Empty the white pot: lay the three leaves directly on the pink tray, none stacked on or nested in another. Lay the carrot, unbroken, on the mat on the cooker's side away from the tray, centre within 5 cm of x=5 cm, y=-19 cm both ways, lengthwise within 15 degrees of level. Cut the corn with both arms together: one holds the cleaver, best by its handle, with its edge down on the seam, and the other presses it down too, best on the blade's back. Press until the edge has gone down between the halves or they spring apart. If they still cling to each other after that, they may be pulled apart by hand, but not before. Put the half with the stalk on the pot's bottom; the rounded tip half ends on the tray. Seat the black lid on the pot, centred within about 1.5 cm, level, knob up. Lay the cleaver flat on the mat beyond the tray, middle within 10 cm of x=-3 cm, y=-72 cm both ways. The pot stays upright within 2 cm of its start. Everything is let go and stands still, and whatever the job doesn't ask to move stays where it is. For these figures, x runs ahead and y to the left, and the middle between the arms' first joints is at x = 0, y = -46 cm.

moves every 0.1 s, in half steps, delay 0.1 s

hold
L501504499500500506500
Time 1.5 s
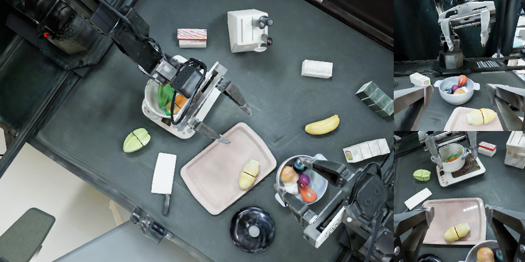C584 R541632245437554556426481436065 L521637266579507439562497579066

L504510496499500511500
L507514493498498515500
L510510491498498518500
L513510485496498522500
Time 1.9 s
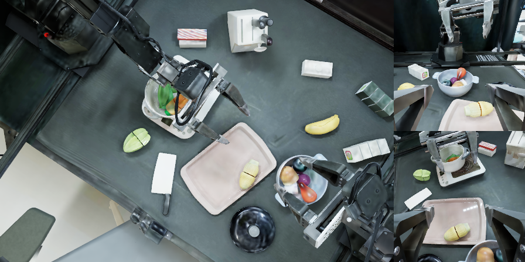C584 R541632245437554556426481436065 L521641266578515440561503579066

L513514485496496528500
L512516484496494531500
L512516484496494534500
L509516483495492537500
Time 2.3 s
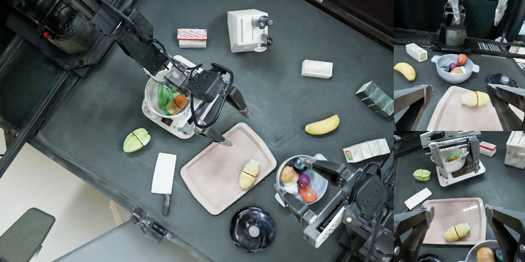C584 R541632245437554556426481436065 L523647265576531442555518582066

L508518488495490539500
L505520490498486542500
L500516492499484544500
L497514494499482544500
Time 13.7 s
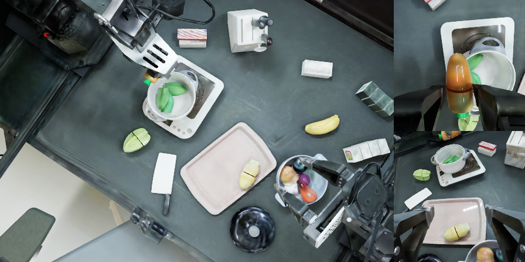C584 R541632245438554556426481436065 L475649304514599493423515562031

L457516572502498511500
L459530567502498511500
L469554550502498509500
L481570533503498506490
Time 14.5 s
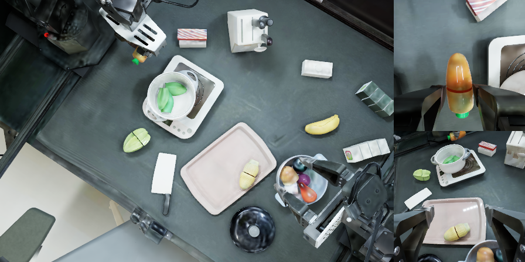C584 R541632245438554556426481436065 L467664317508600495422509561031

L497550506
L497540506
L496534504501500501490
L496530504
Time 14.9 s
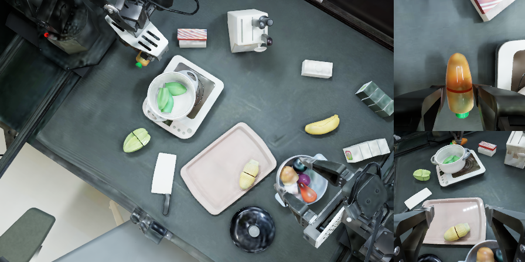C584 R541632245438554556426481436065 L467671318508600495422509561031

L497524503500500500504
L496522504
L496520501
L496520501500500503490
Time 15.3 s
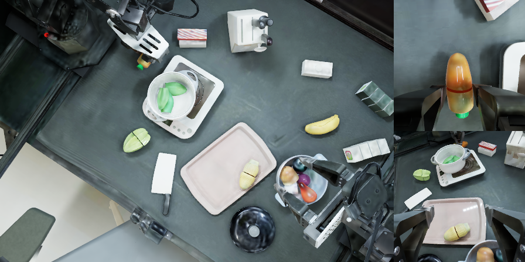C584 R541632245438554556426481436065 L467675318508600495422510561031

L496520501500500503504
L496516501
L496510504
L496506504500500503490
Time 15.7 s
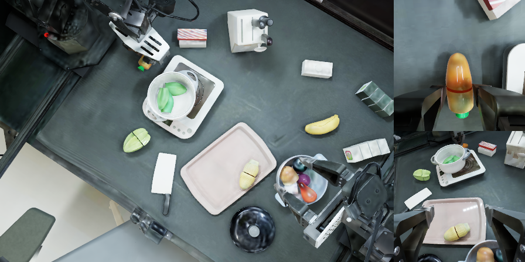C584 R541632245438554556426481436065 L467677318508600495422509562031

L494506503500498503516
L494506503501498501516
L494504503501498501512
L496502501
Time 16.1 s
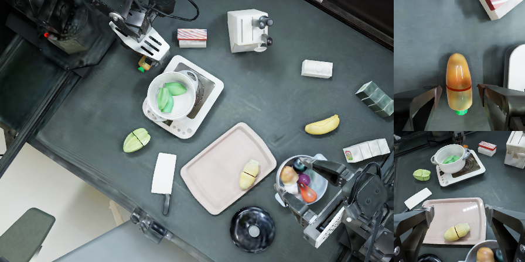C584 R541632245438554556426481436065 L467677318508600495421509561046

hold
hold
hold
hold
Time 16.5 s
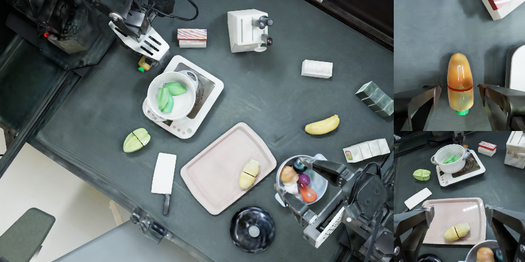C584 R541632245438554556426481436065 L467677318507600495421509561046

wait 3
L500476500
L500452500
L504422499500488500500
L509406498501478499500
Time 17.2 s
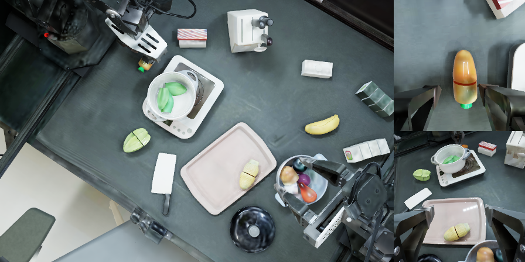C584 R541632245438554556426481436065 L465672319505600496419506559046

L512398495503468497500
L515398492506464497500
L526412479506462497500
L537426464504462499500
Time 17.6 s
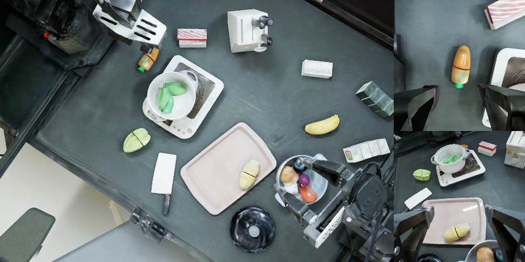C584 R541632245438554556426481436065 L467656318504600501408504538046

L551450449504468499500
L558470439504472499500
L555482442503478497500
L549486450503482497500
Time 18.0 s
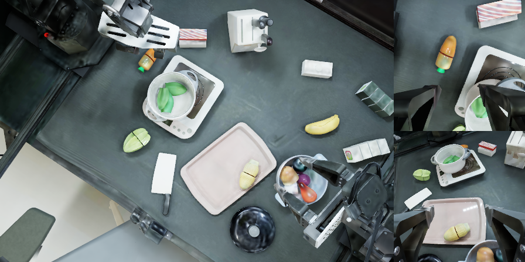C584 R541632245438554556426481436065 L474651309503600505402502520046

L543488458500486497500
L537488464500488497500
L534488469500492497500
L527488473500494497500
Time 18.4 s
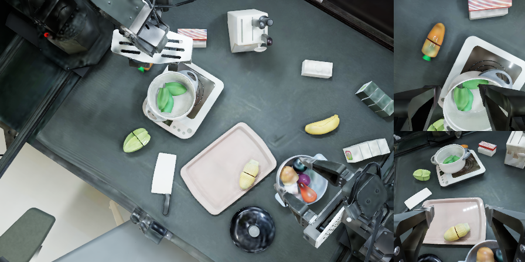C584 R541632245438554556426481436065 L480651303502600507401501512046

L524488478499494496500
L521486481499494496500
L521486481499494496500
L521486481
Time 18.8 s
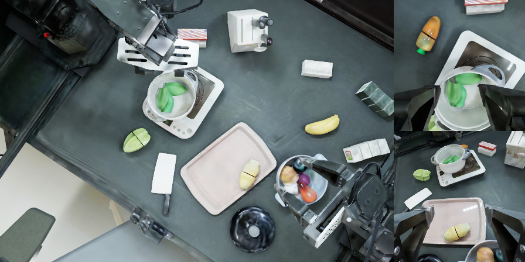C584 R541632245438554556426481436065 L482651300502600508400501508046

L522488483499496496500
L518488487
L513486491
L510486493
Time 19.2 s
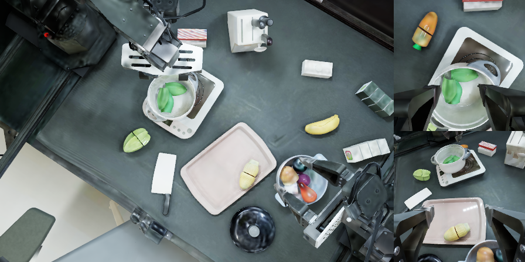C584 R541632245438554556426481436065 L483652299502600509400501506046

L509486495
L509488495
L509488495
L507490496
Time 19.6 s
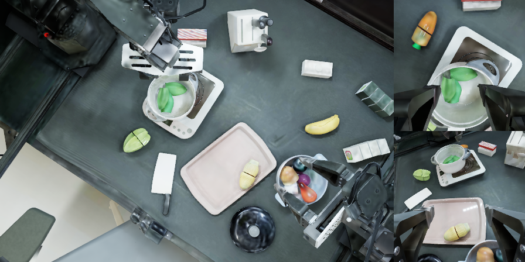C584 R541632245438554556426481436065 L484651298502600508400502506046

L504492496
L503494497
hold
hold
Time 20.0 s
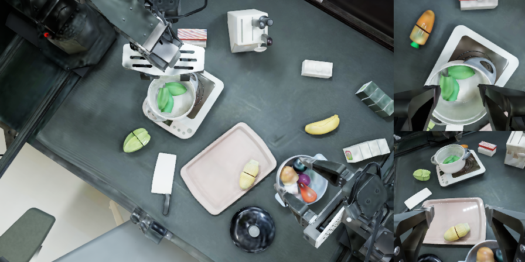C584 R541632245438554556426481436065 L485650298503600508400503506046

hold
L491506484494504514500
L485516468489508529500
L479528457484510539500
L479532457481508542500
L482550468486504532500
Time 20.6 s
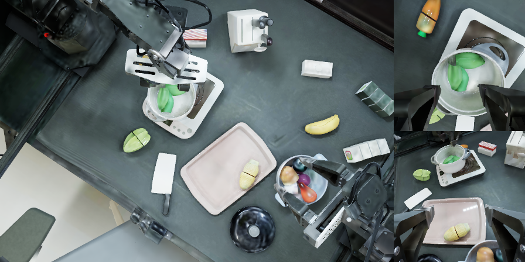C584 R541632245438554556426481436065 L481653291485599500402485513046

L487566480492502521500
L492572491495500510500
L489570499498498507500
L488552505
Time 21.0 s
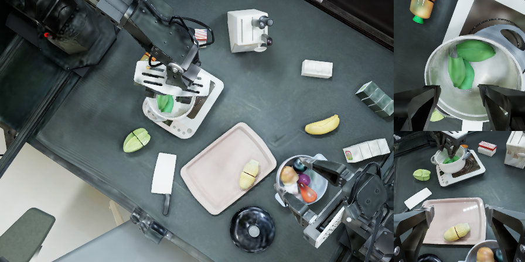C584 R541632245438554556426481436065 L481663288478598496403479515046

L490544507
L490542507
L490534507
L488522508
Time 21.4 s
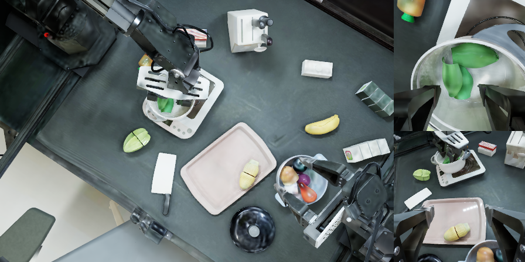C584 R541632245438554556426481436065 L480669287478597496403479515046

L488514508
L490512507
L490512507
L501510504495498491500
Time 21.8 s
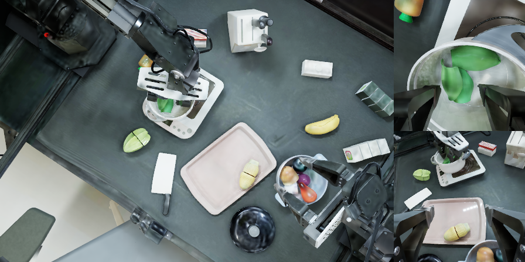C584 R541632245438554556426481436065 L480670288477597496404478515046

L513508499488496481500
L513500496489498483500
L516500496491496481500
L516500496490496480500
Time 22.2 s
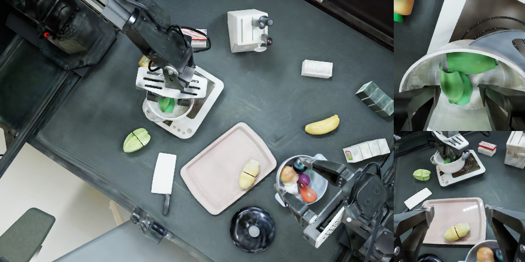C584 R541632245438554556426481436065 L481671287485598491402487514046

L517500495488496478500
L516502496491498481500
L513506496492498483500
L507504499495500488500
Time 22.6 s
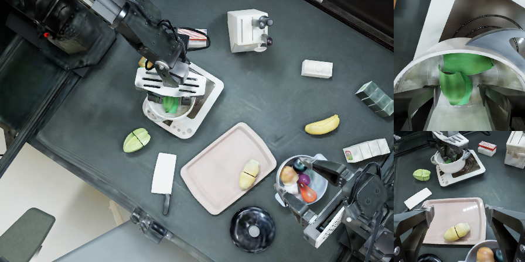C584 R541632245438554556426481436065 L484672286497599485401499513046

hold
hold
hold
L500502503
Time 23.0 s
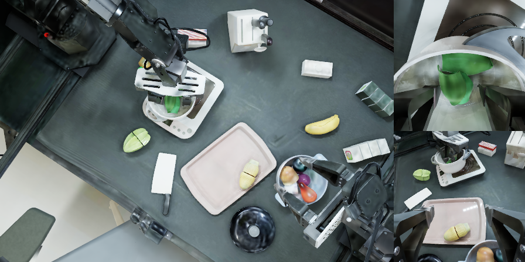C584 R541632245438554556426481436065 L484672286499599483401502513046

hold
L500502503500500500477
L499502501500500500477
L501502501500500500486
L501502501501500501488
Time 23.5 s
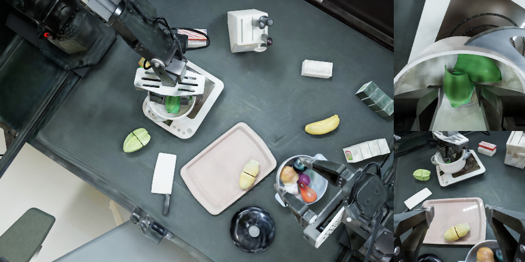C584 R541632245438554556426481436065 L484672286499599483401502513037

L501502501500500500488
L501502501501500501488
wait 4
L501484501503500500490
L501464501
L501432501511500498490
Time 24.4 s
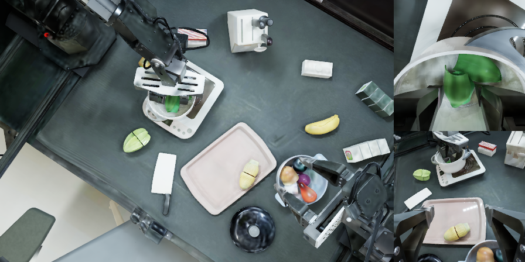C584 R541632245438554556426481436065 L483671287497599485401499513037

L509400495519498494490
L508400485520502492490
L510412478517504492490
L519440458510502493490
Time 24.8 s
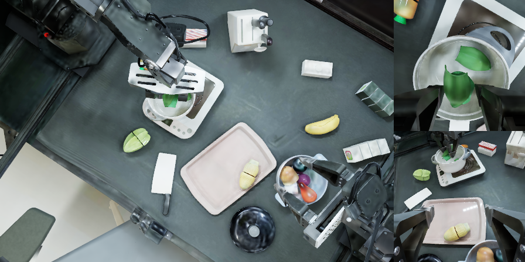C584 R541632245438554556426481436065 L483658287498600498401499513037

L530460441503500494490
L536480424
L537488415
L538490411
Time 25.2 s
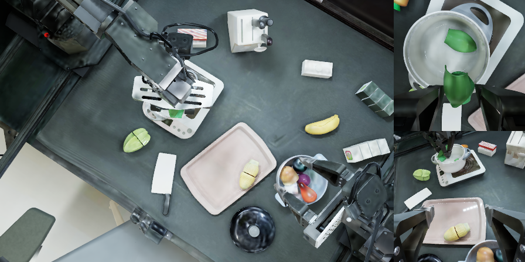C584 R541632245438554556426481436065 L489655278500600500401500512037

L526490436
L526496439496502496490
L530504429495502494490
L535510417496500493490
